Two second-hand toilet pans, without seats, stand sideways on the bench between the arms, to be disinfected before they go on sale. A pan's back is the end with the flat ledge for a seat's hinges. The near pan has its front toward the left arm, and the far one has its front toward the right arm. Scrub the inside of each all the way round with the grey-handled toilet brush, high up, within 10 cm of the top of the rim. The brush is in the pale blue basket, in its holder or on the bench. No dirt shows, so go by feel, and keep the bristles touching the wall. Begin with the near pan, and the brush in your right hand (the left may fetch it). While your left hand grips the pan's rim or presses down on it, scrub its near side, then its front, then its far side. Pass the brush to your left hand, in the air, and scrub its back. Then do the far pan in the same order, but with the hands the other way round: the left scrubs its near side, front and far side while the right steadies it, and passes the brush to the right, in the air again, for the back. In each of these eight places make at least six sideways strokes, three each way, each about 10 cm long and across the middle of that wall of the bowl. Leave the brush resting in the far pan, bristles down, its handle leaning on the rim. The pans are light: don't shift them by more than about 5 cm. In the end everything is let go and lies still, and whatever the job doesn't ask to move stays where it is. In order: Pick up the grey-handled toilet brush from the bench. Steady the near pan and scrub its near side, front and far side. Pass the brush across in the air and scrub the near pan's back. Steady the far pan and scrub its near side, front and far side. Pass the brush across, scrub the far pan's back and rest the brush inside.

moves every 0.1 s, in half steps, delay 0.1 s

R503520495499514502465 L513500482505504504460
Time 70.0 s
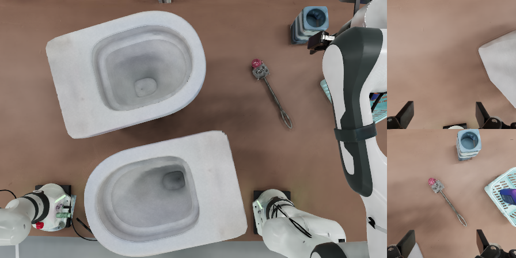C587 R585666307504600507599497489088e582621185 L330667311500600492599499484087e322623197

R503540488497528505465 L527498462510508507460
R506578478498550510468 L550496426518516513460
R508596473499566513478 L559496406523518517468
R509612467499574513488 L567500394527520522477
R509612467498576514500 L571502394527522522486
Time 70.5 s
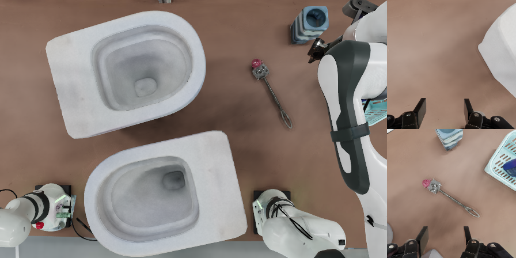C587 R586683303499600503586503449053e582620181 L341666296490599505595511472052e320620178

R508612464498576514500 L570500393528522520495
R510612465497578516500 L570500393527522517500
R507612461499578517500 L570500393525524507500
R507612461499576517500 L571500394522526501500
R510610460499576517500 L571498396519528491500
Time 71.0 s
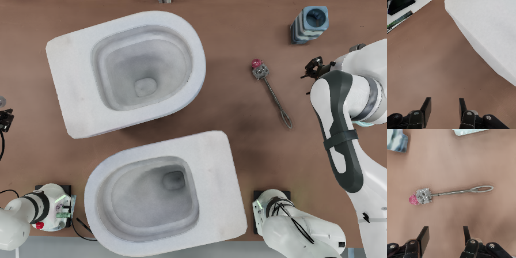C587 R589715292485599505523508403052e583619174 L362665265482593533584532456043e310627144

R507610461499576517500 L574500393519530487500
R511604463501576516500 L572502392517532483500
R509602462501576516500 L573502391516532485500
R510598465501576516500 L577500392511534481500
R510596469501576516500 L577500392507538479500
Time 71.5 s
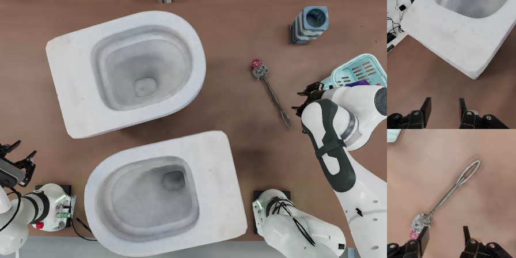C587 R592742282477596517452504412052e583619172 L383663237506587549572530437043e293640128

R510592474502572514500 L573500391499542473500
R507588475502568514500 L573498391494544471500
R505568480501552512500 L575498392490546469500
R504548486501538507500 L575498392489546471500
R503518499502518505500 L573498395491546472500
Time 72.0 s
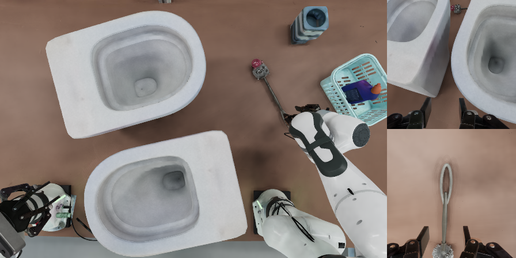C587 R594761276479594528415497447052e583620178 L401662211541583537549513414043e275649130

R500506500 L569496400491544472500
L551500424493532477500
L537500444494524484500
L515498478497510492500
L505498494
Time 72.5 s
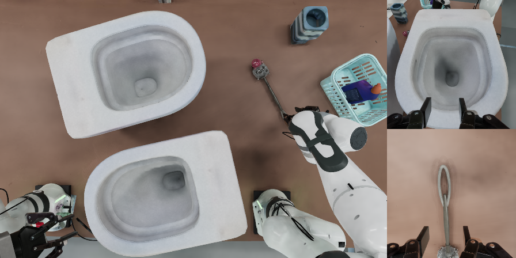C587 R594763276479593530413496452052e583620180 L414661191565575515523500403043e264652141

hold
hold
hold
R499510506
R498522510
R497546521498502499500
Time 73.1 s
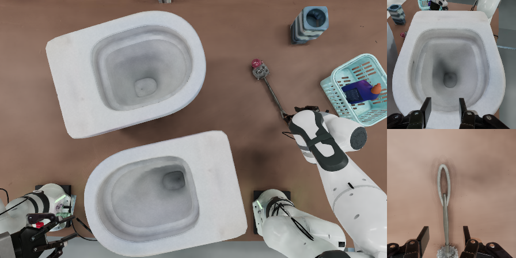C587 R594763276479593530413496452052e583620182 L415661190565574515522500403043e264652141

R496560527
R495566531501504498500
R493564530
R493556525500502500500
R493552523
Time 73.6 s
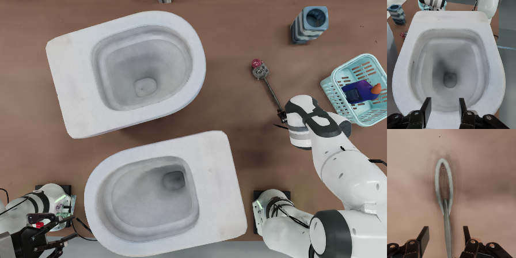C587 R592778282479593530412496453052e583626201 L415661190565574515523500403043e264652141

R495542520
R493538514
R495526511
R497520507
R501510503
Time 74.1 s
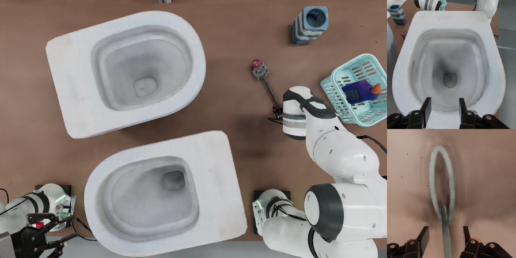C587 R590788286479593530412495454052e583631213 L415661190565574515523500403043e264652141

R502504501
hold
hold
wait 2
R499502497500500500460
R499502497500502500460
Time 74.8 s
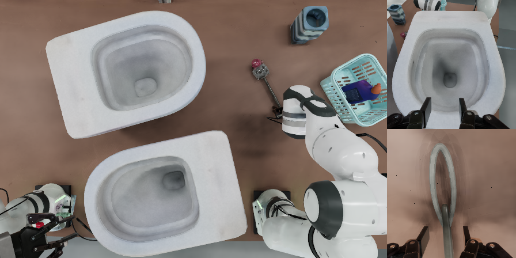C587 R591788286479593530411495454051e583632214 L415661190565574515523500403043e264652141

R499502497500502500460
R500500500500500500461
R500490500500500500471
R500480500500500500481
R500456500500500500487
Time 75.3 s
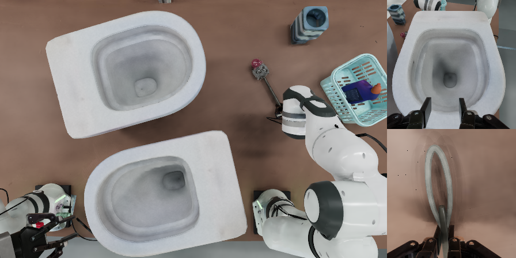C587 R591788286480593530411496454013e583631212 L415661190565574515523500403043e264652141

R498440499500500500487
R497420496499500502487
R498412495
R500406496
R498406495
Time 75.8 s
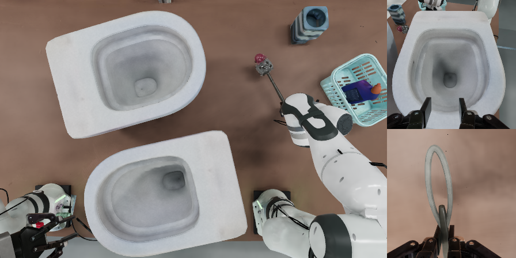C587 R591770287480593531411496454013e583624196 L415661190565574515523500403043e264652141

R498428495
R500448496
R501480498
R500494500
hold
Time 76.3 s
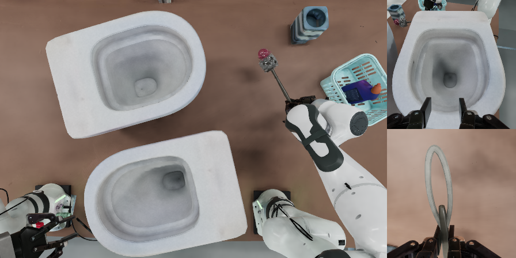C587 R591756286480593530411495454013e583620179 L415661190565574515523500403043e264652141

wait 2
R495484491498494499490
R491468482496490498490
R484438468495482497490
R479422459494476495490
R474412457494472495490
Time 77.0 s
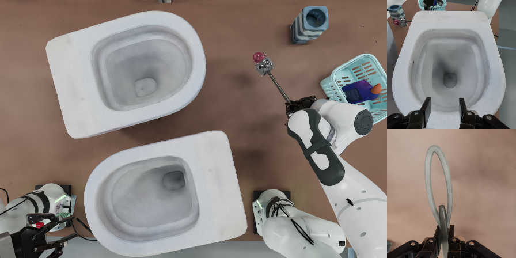C587 R587746281478594524418496443013e583620169 L415661190565574515523500403043e264652141

R473410459491470496490
R469410461491470496490
R470408466491470496490
R464410468493470497490
R462410469491470496490
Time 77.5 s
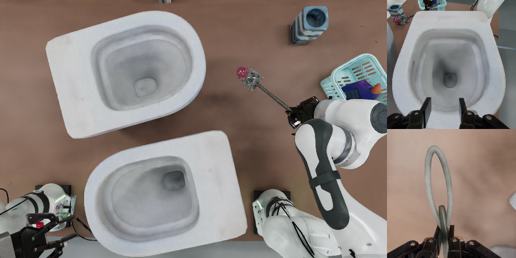C587 R580725273477596513435494425013e580621152 L415661190565574515523500403043e264652141

R459410474492470494490
R455410474492470494490
R451412477493472497490
R451412477491470496490
R448412480491470496490
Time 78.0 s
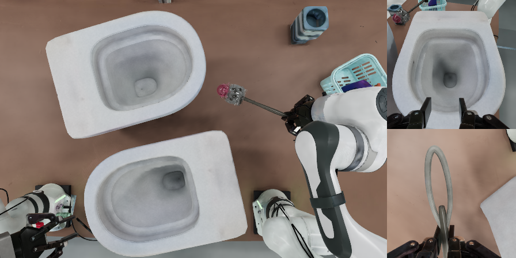C587 R567700265480598499460491409013e580623147 L415661190565574515523500403043e264652141

R444412483491470496490
R441414485491470496490
R439414485491470496490
R433414487492470494490
R433414487492470494490
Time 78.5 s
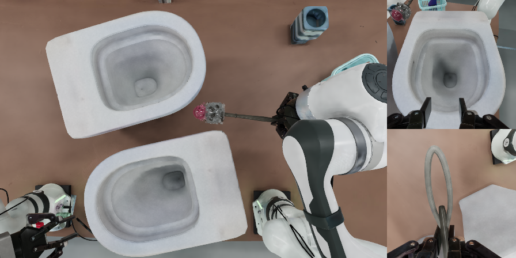C587 R552680261485598488483486402013e580621152 L415661190565574515523500403043e264652141

R432418486495466491490
R434420485499462488490
R436426477509456480490
R434428471516450475490
R425432463521446470490
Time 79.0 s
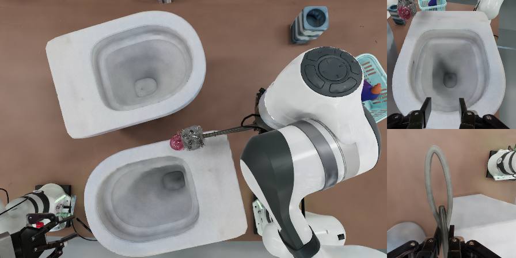C587 R533658256505599490522489403013e578620161 L415661190565574515523500403043e264652141

R419432456521444470490
R407434450522444471490
R400434440522444471490
R396438434526444472490
R397444437526446477490
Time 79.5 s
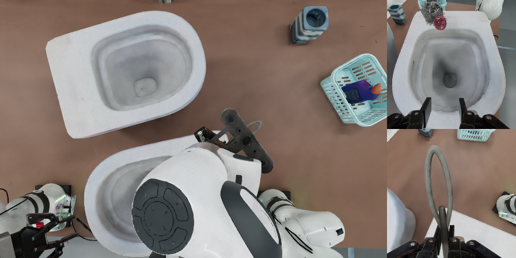C587 R507641240528594521567496426013e574620160 L415661190565574515523500403043e264652141

R412454448530448488490
R423460457531448495490
R437466464536446499490
R444472459535446501490
R449476454534446503490 L498510499
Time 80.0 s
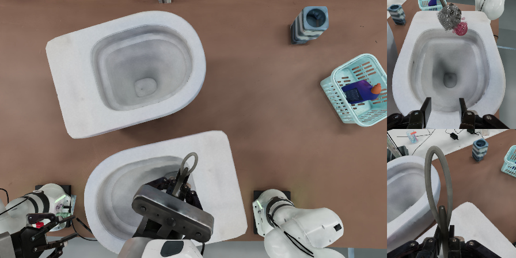C587 R486630227513580558594508468013e579623150 L415661190565574515523500403043e264652141

R452474451533448504490 L498520499501500503500
R455484446533450504490 L498536499500500504500
R461494442531450504490 L500544500499500506500
R479530455523464502490 L498550499497500507500
R493558468516474503490 L499552497499500506500
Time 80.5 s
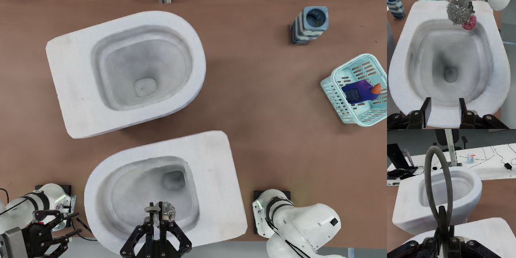C587 R476627214483563576599513510013e594628135 L414669190562577515523500403043e264652141

R502594486508488502490 L500550496499502506500
R511604492504494502490 L501550498499500506500
R512590499 L499536497
R506562496 L501526498499500502500
R504526497 L502512496
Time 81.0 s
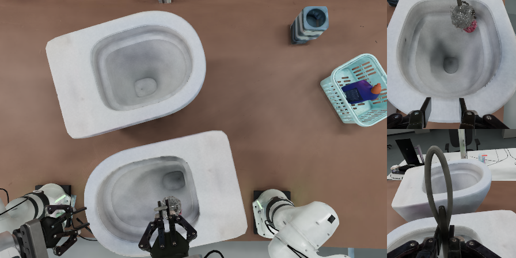C587 R477650210477559577597513520013e606635129 L413682190558581514523500403043e264652141

R501508498
L503496499
hold
hold
hold
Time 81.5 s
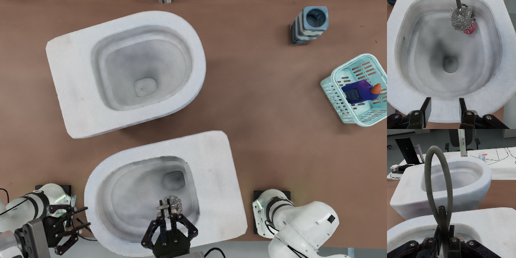C587 R477651210476559577597513520013e607636128 L413682190558581514522500403043e263652141

hold
R504500500 L503510499
R508502497 L505522498
R516508494 L504526500
R519512491 L503522499
R522512490 L500516500
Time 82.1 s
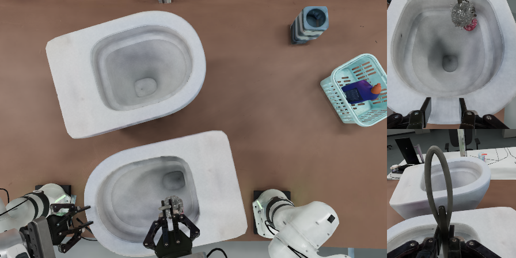C587 R479652209476559577597513520013e608637127 L414686190557581513522500403043e263652142

R521510492 L501516498
R517510492499500502490 L501514498
R513508495 L500512500
R483500470 L498514499
R457492445 L498516499
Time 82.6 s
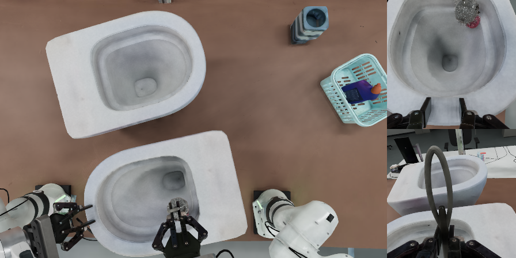C587 R482653207475559577597514520013e610638126 L414688190558580513522500403043e263652142

R429492438 L498516499
R423494457 L496516498
R403500472 L496516498e507502486
R394498472 L496516498e507502486
R403496477 L496516500
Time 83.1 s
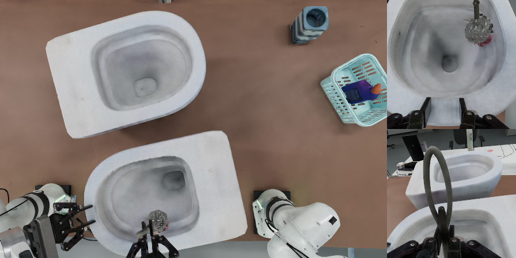C587 R460652195475559577597514521013e598633128 L414688190559580513523500403043e263653141

R418496482 L496516500
R495496491 L496516500
R562496496 L496516500
R614498502 L496516500
R618502507 L496516500
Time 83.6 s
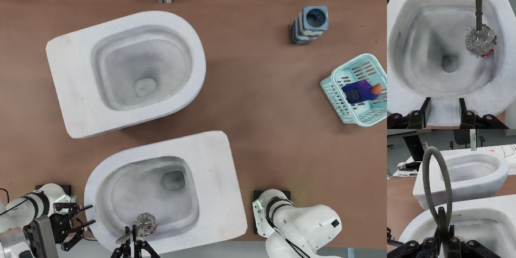C587 R462651193476559577597514519013e594632129 L414688190559580514523500403043e263653140

R599506520 L496516500
R581502520 L496516500
R508500493 L496516500
R446502470 L496516500e508500488
R393504463 L496516500e509500486
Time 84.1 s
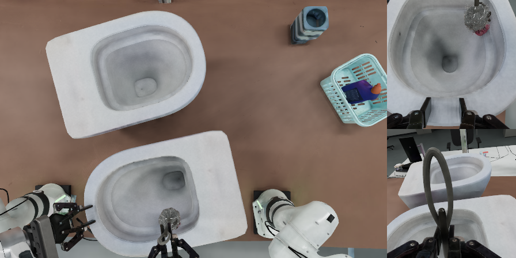C587 R475651194475559577597514521013e608638125 L414688190559580514523500403043e263653140

R390498475 L496516500
R405494477 L496516500
R420496478 L496516500
R495498491 L496516500
R560498499 L496516500
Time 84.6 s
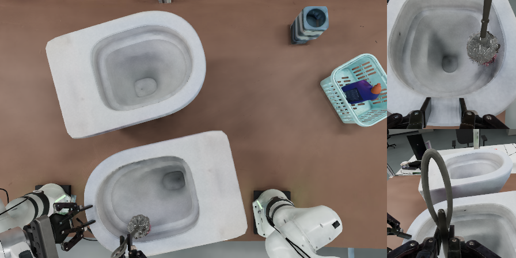C587 R451651188476559577597514520013e591632128 L414688190559580514523500403043e264654139

R614498502 L496516500
R619502505 L496516500
R600506518 L496516500
R582504518 L496516500
R510502493 L496516500e509500486
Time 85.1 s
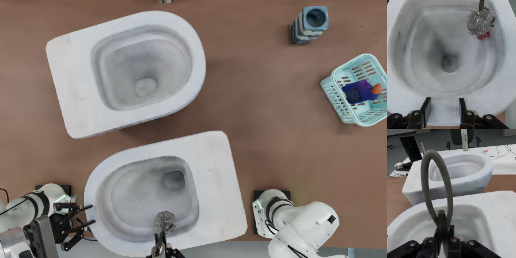C587 R476650190476559577597514520013e606638124 L414688190559580514523500403043e264654139

R447504471 L496516500e509500486
R393504463 L496516500
R387500473 L496516500
R404494479 L496516500
R422498479 L496516500
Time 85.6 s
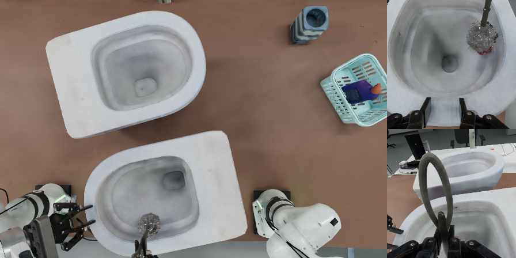C587 R459651184475559577597514521013e596635125 L414688190559580514523500403043e264654137

R496498489 L496516500
R561498497 L496516500
R614498502 L496516500
R620502508 L496516500
R600508518 L496516500e509500486
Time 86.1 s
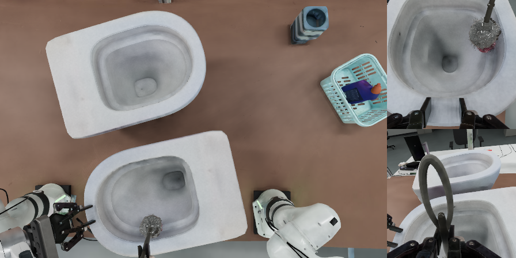C587 R467650183476559577597514520013e599636124 L414688190559580514523500403043e264654137

R581506520 L496516500e509502486
R509504495 L496516500
R447504471 L496516500
R394504462 L496516500
R387498473 L496516500
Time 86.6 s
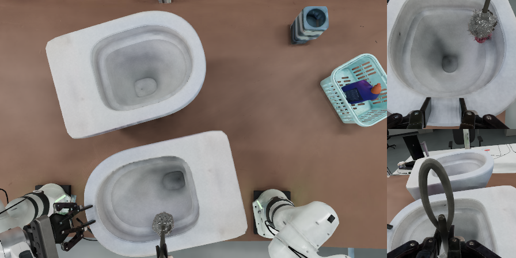C587 R472651181475559577597514521013e607640123 L414688190559580514523500403043e265654136

R405498477 L496516500
R420498478 L496516500
R496498489 L496516500
R561498497 L496516500
R613500504 L496516500e509502486
